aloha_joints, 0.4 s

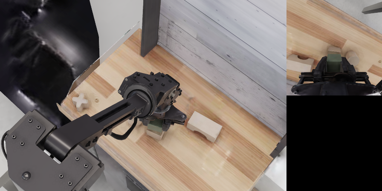R joints 4 4 37 2 48 -25, 252 24 58, 0 1 -100, -45 89 0, 27. Camera 9 -165 877, 30 27 -92, 67 -74 0
[0.063, 0.068, 0.654, 0.042, 0.839, -0.435, 0.49]

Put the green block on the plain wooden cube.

[0.059, 0.088, 0.673, 0.041, 0.788, -0.448, 0.00]
